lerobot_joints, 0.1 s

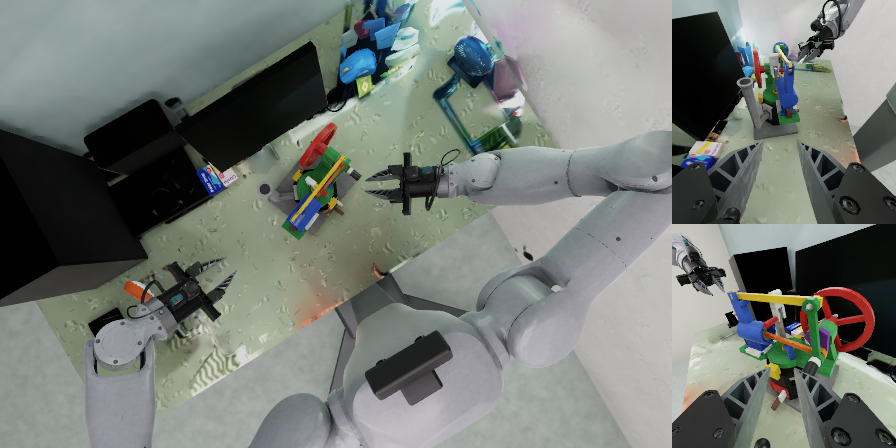R joints 31 -19 -88 -118 78 -34 15, 319 -131 193, 47 82 -33, 81 -55 -22, 24. L joints 62 7 -38 -108 -57 -6 -56, 315 231 249, 17 -80 -58, -98 -21 0, 34. Camera 247 5 1154, 4 -2 -100, -50 -87 0
{"right_j1.pos": 31.0, "right_j2.pos": -19.4, "right_j3.pos": -88.0, "right_j4.pos": -118.2, "right_j5.pos": 78.0, "right_j6.pos": -34.2, "right_j7.pos": 15.1, "right_grip.pos": 29, "left_j1.pos": 61.5, "left_j2.pos": 6.7, "left_j3.pos": -38.0, "left_j4.pos": -108.1, "left_j5.pos": -57.2, "left_j6.pos": -6.4, "left_j7.pos": -56.1, "left_grip.pos": 41}

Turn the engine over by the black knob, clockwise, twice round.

{"right_j1.pos": 44.7, "right_j2.pos": -24.2, "right_j3.pos": -97.8, "right_j4.pos": -112.1, "right_j5.pos": 78.2, "right_j6.pos": -34.2, "right_j7.pos": 28.0, "right_grip.pos": 27, "left_j1.pos": 61.5, "left_j2.pos": 6.7, "left_j3.pos": -38.0, "left_j4.pos": -108.1, "left_j5.pos": -57.2, "left_j6.pos": -6.4, "left_j7.pos": -56.1, "left_grip.pos": 42}
